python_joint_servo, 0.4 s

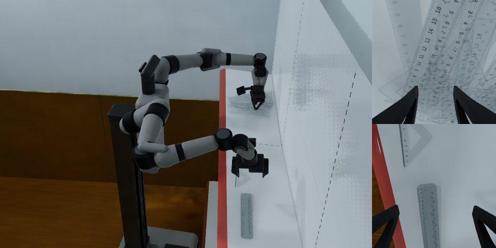R joints -36 78 -9 -117 7 21 -91, 510 -299 118, 11 25 -96, 99 2 12, 89. L joints -70 46 -48 -50 -27 -89 -78, 504 350 37, -4 5 -100, -17 98 6, 44. Torso joints 708. Base. Camera 489 -1516 1170, -16 81 -56, 98 19 0
right.servo_j([-0.630, 1.354, -0.163, -2.047, 0.125, 0.359, -1.594])
right.gripper.move(0.089)
left.servo_j([-1.221, 0.800, -0.838, -0.864, -0.474, -1.547, -1.366])
left.gripper.move(0.044)
torso.move(0.708)
base.move(0.000, 0.000, 0.000)

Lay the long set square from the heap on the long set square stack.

left.servo_j([-1.189, 0.831, -0.819, -0.920, -0.491, -1.514, -1.358])
